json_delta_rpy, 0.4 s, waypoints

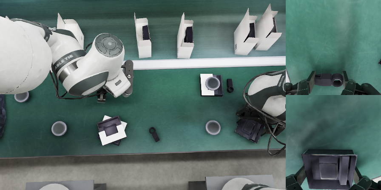R 239 -383 9, -26 17 -95, -54 -84 0, 89. L 401 161 18, 0 22 -98, -100 5 2, 56. Camera 120 11 852, 29 -1 -96, -3 -100 0

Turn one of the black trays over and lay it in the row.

{"right": {"position": {"x": -1.7, "y": 0.5, "z": 0.2}, "rotation": {"roll": -0.4, "pitch": 0.2, "yaw": 0.6}}, "left": {"position": {"x": 4.4, "y": 1.5, "z": 0.8}, "rotation": {"roll": 1.3, "pitch": -1.1, "yaw": 0.0}, "grip": 0.42}}
